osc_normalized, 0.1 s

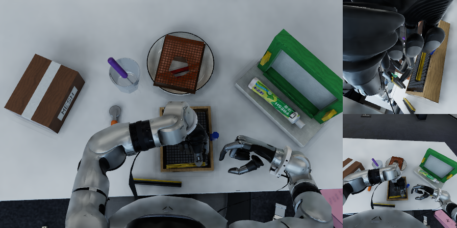R 168 -131 88, -59 80 -8, -79 -59 -16, 27, tips 6 -73 136, 5 -113 136, 13 -74 87, 27 -78 83, 40 -81 75. L 172 -72 67, -92 -23 -31, 37 -28 -88, 13, tips -2 81 131, -5 108 130, 5 79 82, 19 82 79, 34 82 75. Camera 61 -6 947, 25 1 -97, 4 -100 0

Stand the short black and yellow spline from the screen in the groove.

[0.000, 0.000, 0.000, 0.000, 0.000, 0.000, 0.28, 0.000, 0.000, 0.000, 0.000, 0.000, 0.000, 0.000, 0.000, 0.000, 0.000, 0.000, 0.000, 0.000, 0.000, 0.000, 0.004, 0.003, -0.012, 0.000, 0.000, 0.000, 1.00, 0.000, 0.000, 0.000, 0.000, 0.000, 0.000, 0.000, 0.000, 0.000, 0.000, 0.000, 0.000, 0.000, 0.000, 0.000]
